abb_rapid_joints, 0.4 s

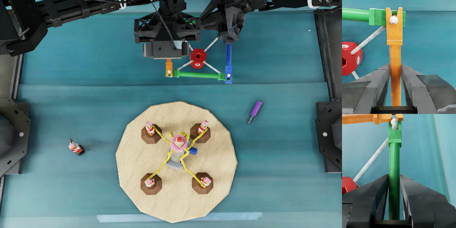R joints -50 18 25 82 35 -113, 294 -72 79, 5 77 -64, 100 -7 -1, 11. L joints 28 34 -21 -10 82 117, 204 12 91, -19 -1 -98, -2 100 0, 10. Camera -160 12 775, 28 -1 -96, 0 -100 1
T_ROB_R: MoveAbsJ [-50.4,17.7,25.5,81.9,35.0,-112.9], vmax, fine, tool0;
T_ROB_R: g_MoveTo 11.3;
T_ROB_L: MoveAbsJ [28.2,34.3,-21.3,-10.0,81.7,117.5], vmax, fine, tool0;
T_ROB_L: g_MoveTo 10.2;

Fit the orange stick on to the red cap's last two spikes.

T_ROB_R: MoveAbsJ [-50.4,17.7,25.5,81.9,35.0,-113.0], vmax, fine, tool0;
T_ROB_R: g_MoveTo 2.0;
T_ROB_L: MoveAbsJ [27.5,35.6,-23.3,-9.3,82.7,120.1], vmax, fine, tool0;
T_ROB_L: g_MoveTo 0.0;
